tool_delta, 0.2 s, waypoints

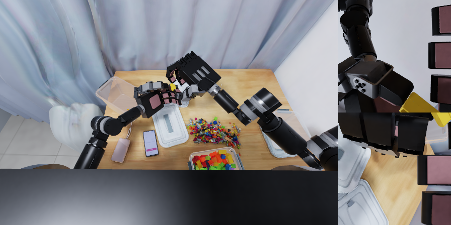R 26 518 440, -98 19 -9, -7 14 99, 26, tips -24 91 162, -17 134 161, -41 136 122, -37 154 95. L 13 530 436, 37 -62 70, -82 -57 -8, 41, tips -20 -99 157, -32 -141 157, -37 -160 132, -36 -178 104. Base. Camera 904, 0 86 50, 100 0 0

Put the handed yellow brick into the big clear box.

R500500500500500500499t500500500i501500500m500500500r500500500 L494498503500500500499t501500500i499501499m500501500r500501500 B500500500
